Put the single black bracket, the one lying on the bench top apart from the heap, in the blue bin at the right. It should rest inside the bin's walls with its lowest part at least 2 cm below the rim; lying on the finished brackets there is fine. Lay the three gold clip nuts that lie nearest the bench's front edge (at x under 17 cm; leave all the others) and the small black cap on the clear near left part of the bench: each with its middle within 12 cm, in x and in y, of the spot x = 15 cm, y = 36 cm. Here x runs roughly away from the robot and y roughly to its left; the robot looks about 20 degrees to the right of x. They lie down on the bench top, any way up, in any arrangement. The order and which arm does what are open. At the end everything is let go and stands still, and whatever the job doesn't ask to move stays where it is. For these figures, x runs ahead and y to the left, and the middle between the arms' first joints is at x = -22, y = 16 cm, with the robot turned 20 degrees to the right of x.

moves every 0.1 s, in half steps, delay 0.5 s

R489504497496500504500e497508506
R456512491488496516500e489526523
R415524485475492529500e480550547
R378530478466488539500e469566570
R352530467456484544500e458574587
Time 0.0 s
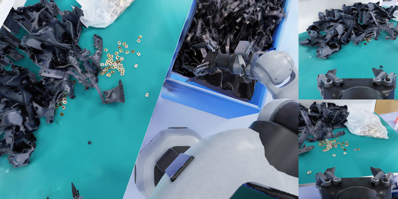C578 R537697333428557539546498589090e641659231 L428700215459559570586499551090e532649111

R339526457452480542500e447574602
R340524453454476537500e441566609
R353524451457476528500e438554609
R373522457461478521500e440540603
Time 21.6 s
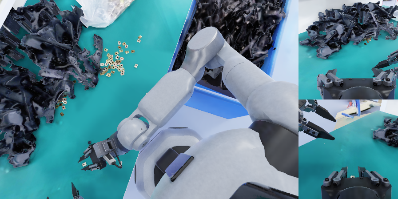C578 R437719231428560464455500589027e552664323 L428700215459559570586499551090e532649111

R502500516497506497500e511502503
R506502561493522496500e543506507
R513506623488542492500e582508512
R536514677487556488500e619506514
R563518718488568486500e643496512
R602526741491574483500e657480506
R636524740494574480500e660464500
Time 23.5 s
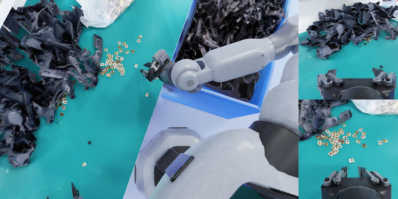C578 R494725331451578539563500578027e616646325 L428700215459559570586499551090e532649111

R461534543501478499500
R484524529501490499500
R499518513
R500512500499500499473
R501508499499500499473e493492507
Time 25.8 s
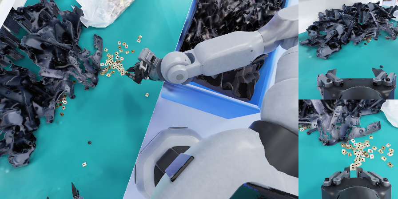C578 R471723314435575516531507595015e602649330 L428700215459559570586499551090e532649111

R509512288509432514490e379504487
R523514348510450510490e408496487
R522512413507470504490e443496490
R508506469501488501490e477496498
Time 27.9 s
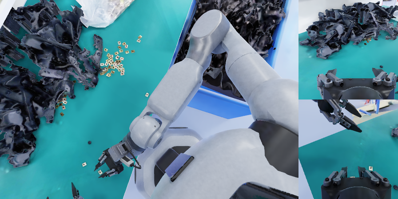C578 R454710224437562453441501581027e552652331 L428700215459559570586499551090e532649111

R503504506e503496503
R505512518503496500500e507484510
R507524537506492500500e512466520
R506536564510492501500e518450525
R512546586513490498500e526436530
R521552606514488497500e533426532
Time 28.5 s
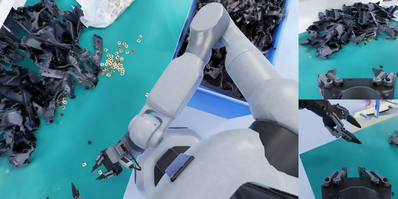C578 R454707224437561452440501580027e552646334 L428700215459559570586499551090e532649111

R529550627517486497500e540418530
R543548640517484494500e549412527
R555540651518484492500e554412521
R569536660518484490500e560414515
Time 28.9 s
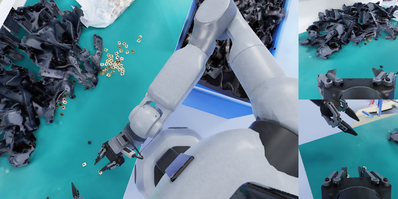C578 R456713234441564451434497575027e555638338 L428700215459559570586499551090e532649111

R583526659517484488500e564420508
R592518656517484485500e564428503
R598512643515486484500e562438498
R598504629512488484500e559448493
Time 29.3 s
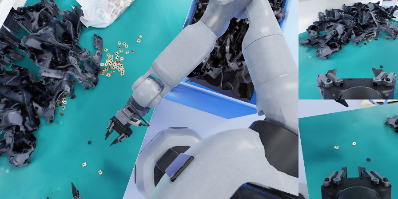C578 R466722260450571451425492565027e565622343 L428700215459559570586499551090e532649111

R596500608508490486500e552458492
R581498588507492487500e544468492
R565498565505494489500e532478492
R538498539503498494500e518486495
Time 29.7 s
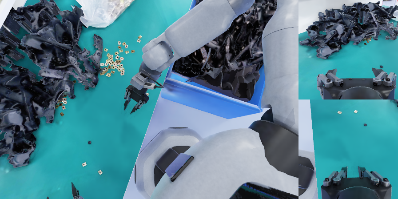C578 R485726290464581453416494554027e577607345 L428700215459559570586499551090e532649111

R515500517e508494497
R504502504
hold
hold
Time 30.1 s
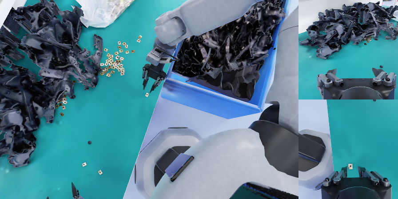C578 R503725308476586455412500548027e586600343 L428700215459559570586499551090e532649111

hold
R487516479
R472530457
R472532446
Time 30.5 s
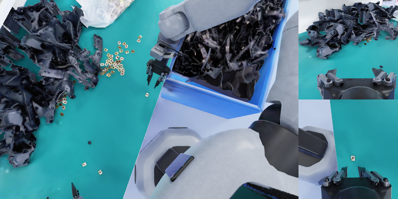C578 R505725310476586455412501548027e586599343 L428700215459559570586499551090e532649111

R486522468
R498514490
R500510500500500500473
R499506499500500500473
R500502497500498500483
R500502500500500500492
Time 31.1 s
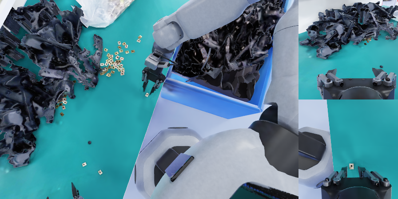C578 R500730303476586456412500548027e581601344 L428700215459559570586499551090e532649111

R500452500500500500492
R500402500500500500492
R493428499
R496478496
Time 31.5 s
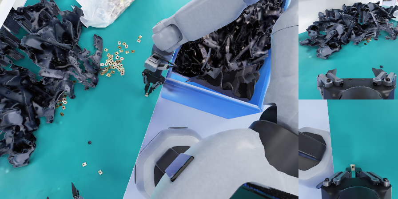C578 R500732303476586456412501548009e581601344 L428700215459559570586499551090e532649111

R503500494
hold
hold
R487504490e486504503
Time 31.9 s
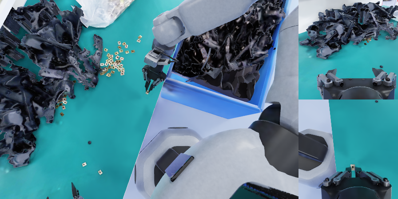C578 R499719303476586456412500548009e585597343 L428700215459559570586499551090e532649111

R445512467500500503492e449516507
R394524429499502507492e401536511
R357532378496502510492e364562506
R343534323489502512492e346590491
R344522278483502512492e342612471
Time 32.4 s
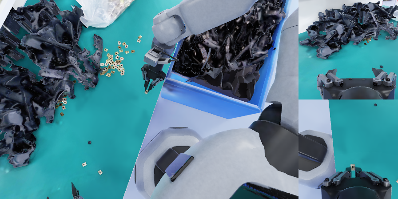C578 R499720302476586456412500548009e581598343 L428700215459559570586499551090e532649111

R362506256478504509492e356624451
R391486261473506508492e381618439
R424476307478506506492e415596441
R460480379484504502492e452560460
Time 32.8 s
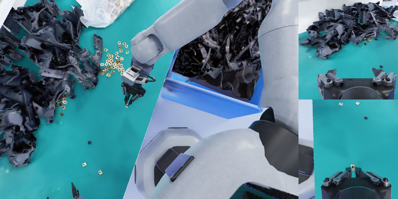C578 R471725279469583454414495551009e560609342 L428700215459559570586499551090e532649111

R483492454494502500492e481526482
R494500494
hold
hold
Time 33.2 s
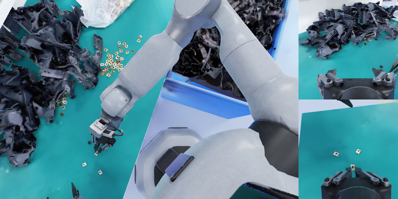C578 R448724233462573443416499554009e536629335 L428700215459559570586499551090e532649111

hold
R499528499
R499556499
R503544500
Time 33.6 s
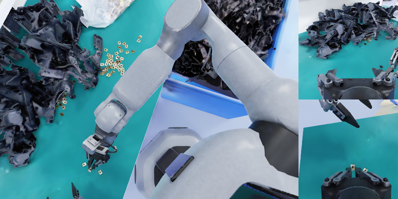C578 R446723227462572442417500555010e532635330 L428700215459559570586499551090e532649111

R501522501499500499515
R497510500500500500515
R500460500500500500512
R501406499
R496422499
R500472497
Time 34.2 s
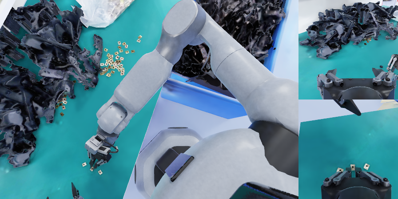C578 R446730227461571442417500555011e531637330 L428700215459559570586499551090e532649111

R504500498
R503502500
hold
R502510535503512497500e514492511
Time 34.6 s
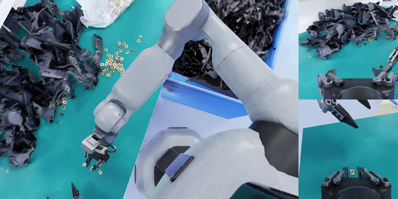C578 R445719227461571442417500555023e532634331 L428700215459559570586499551090e532649111

R503526616508536491500e550474531
R513538681515552487500e576460545
R519530654512542490500e566464535
R516510565504518496500e530482515
R506500508
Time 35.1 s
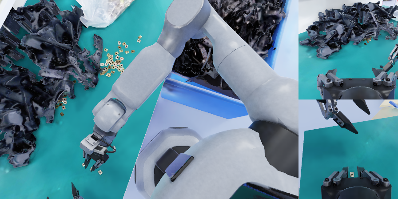C578 R445719229460572443419500558023e535631333 L428700215459559570586499551090e532649111

R500496494
hold
hold
R478514485
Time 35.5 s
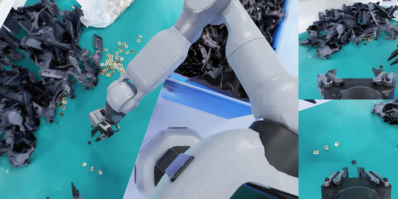C578 R448725257452579462438500579023e544626339 L428700215459559570586499551090e532649111

R455532471
R457534473
R477522492e464498485
R492516503e479486493
R497512506503500500477
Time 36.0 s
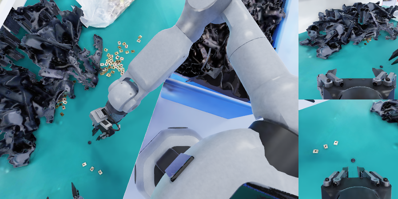C578 R447726256452579461438500578023e543627338 L428700215459559570586499551090e532649111

R500508503501500499477
R500502500500500500487
R500502503500500500489
R500452503500500500489
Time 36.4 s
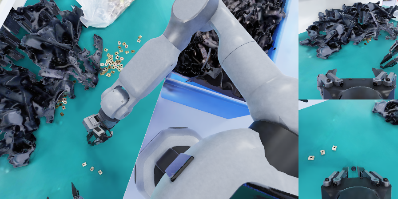C578 R441731252452578461438501578023e536629335 L428700215459559570586499551090e532649111

R499404501500500500489
R493424499
R497474497e496474502
Re493484499
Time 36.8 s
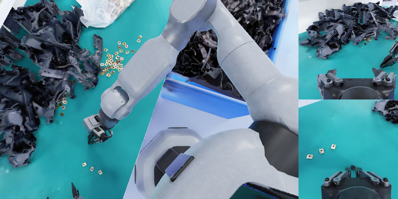C578 R441732252452578461438500578012e536627335 L428700215459559570586499551090e532649111

hold
hold
hold
hold
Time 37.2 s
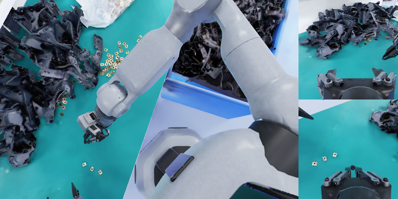C578 R441720253452578461438501579012e537621336 L428700215459559570586499551090e532649111

hold
R484510476499500504490e490528490
R450530425492502512490e472594468
R428542384485504516490e467644444
R442534404486508512490e479622447
R472514460493506504490e492556473
R491502497
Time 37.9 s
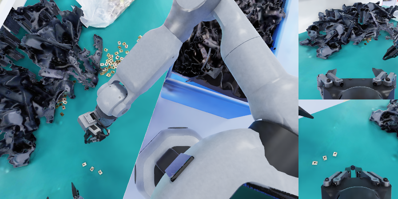C578 R440720251450578462438499578012e535625334 L428700215459559570586499551090e532649111

R496500507
R499502504
R499502504
R497502506
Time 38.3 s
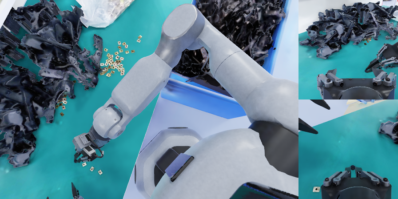C578 R430726233443570457440501580012e531642328 L428700215459559570586499551090e532649111

R497502506
R499502504
R499502504
R499502504
R499502504
R499502504
R499502504
R500516503
R500532503
R503532500500500500517
R503520497500500500517
R500460497500500500540
R500404497500500500540
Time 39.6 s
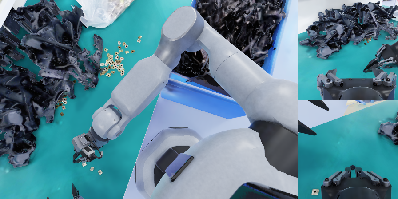C578 R429727234443570457440500580012e531643327 L428700215459559570586499551090e532649111

R519382515499500501540e515422539
R546396530499498501537e535410550
R536444523501498501525
R514482502501498501512
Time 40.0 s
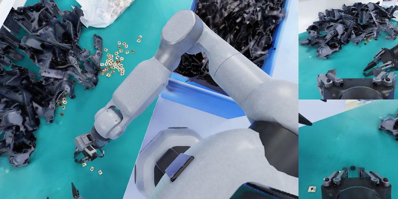C578 R430729235444571458441501581035e532642328 L428700215459559570586499551090e532649111

R506500494
hold
hold
hold
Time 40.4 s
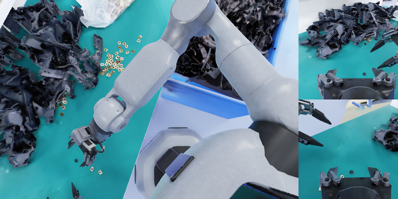C578 R434709239442570458441500581087e535631333 L428700215459559570586499551090e532649111

hold
hold
hold
hold
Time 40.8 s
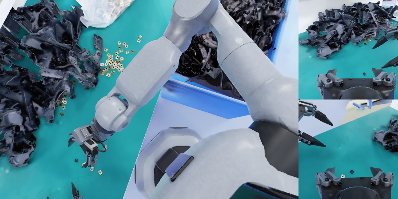C578 R435709239443570458441500581089e536630334 L428700215459559570586499551090e532649111

hold
hold
hold
hold
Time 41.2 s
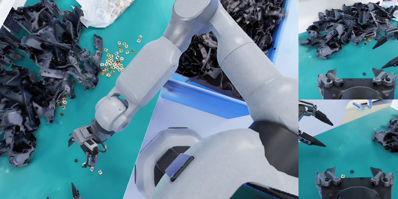C578 R435709239443570458441500580089e536630334 L428700215459559570586499551090e532649111

hold
hold
hold
hold
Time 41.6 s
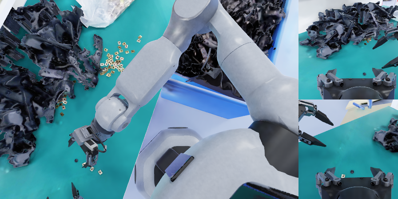C578 R435709239443570458441500580089e536630334 L428700215459559570586499551090e532649111

done
